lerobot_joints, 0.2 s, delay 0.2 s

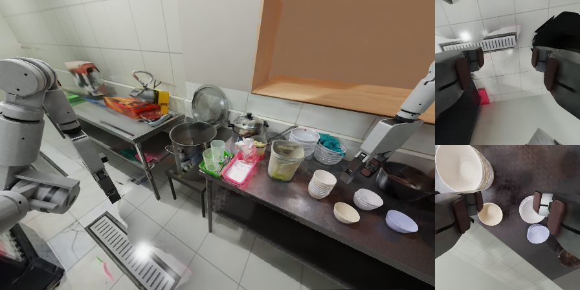R joints -16 42 -129 65 -119 118 -10, 505 -628 174, 1 0 -100, 21 -98 0, 101. L joints -149 -73 112 -107 -69 148 -22, 443 440 151, -7 -3 -100, -66 -75 7, 102. Torso joints 265. Base. Camera 56 2 673, 81 -1 -59, -1 -100 1
{"right_j1.pos": -16.4, "right_j2.pos": 42.0, "right_j3.pos": -128.7, "right_j4.pos": 65.4, "right_j5.pos": -119.2, "right_j6.pos": 118.5, "right_j7.pos": -9.7, "right_grip.pos": 100, "left_j1.pos": -148.6, "left_j2.pos": -72.7, "left_j3.pos": 112.4, "left_j4.pos": -106.8, "left_j5.pos": -69.0, "left_j6.pos": 148.0, "left_j7.pos": -21.5, "left_grip.pos": 100, "t1.pos": 265.0, "forward.pos": 0.0, "left.pos": 0.0, "turn_left.pos": 0.0}

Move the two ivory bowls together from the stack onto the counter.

{"right_j1.pos": -16.1, "right_j2.pos": 52.9, "right_j3.pos": -131.1, "right_j4.pos": 68.3, "right_j5.pos": -119.6, "right_j6.pos": 118.9, "right_j7.pos": 2.5, "right_grip.pos": 100, "left_j1.pos": -148.6, "left_j2.pos": -72.7, "left_j3.pos": 112.4, "left_j4.pos": -106.8, "left_j5.pos": -69.0, "left_j6.pos": 148.0, "left_j7.pos": -21.5, "left_grip.pos": 100, "t1.pos": 265.0, "forward.pos": 0.1, "left.pos": 0.1, "turn_left.pos": 0.2}
